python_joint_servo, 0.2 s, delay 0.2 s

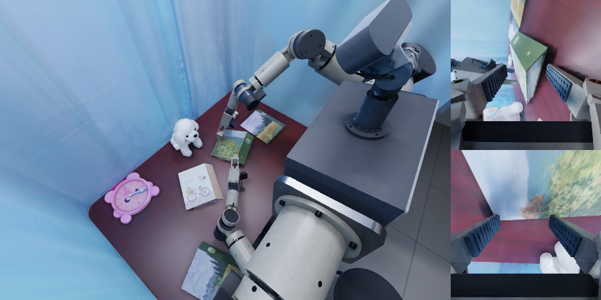R joints -144 -113 131 -70 -45 -39 51, 499 -128 21, 19 16 -97, -32 94 10, 71. L joints 74 101 107 75 -55 -40 -23, 324 -31 45, 50 -78 -37, -29 25 -92, 61. Camera 76 353 821, 35 -43 -83, -77 -64 0
right.servo_j([-2.511, -1.978, 2.290, -1.214, -0.785, -0.688, 0.885])
right.gripper.move(0.071)
left.servo_j([1.288, 1.758, 1.867, 1.317, -0.957, -0.700, -0.393])
left.gripper.move(0.061)

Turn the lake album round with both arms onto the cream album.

right.servo_j([-2.516, -1.968, 2.301, -1.216, -0.796, -0.690, 0.887])
right.gripper.move(0.053)
left.servo_j([1.278, 1.766, 1.869, 1.300, -0.956, -0.692, -0.391])
left.gripper.move(0.062)
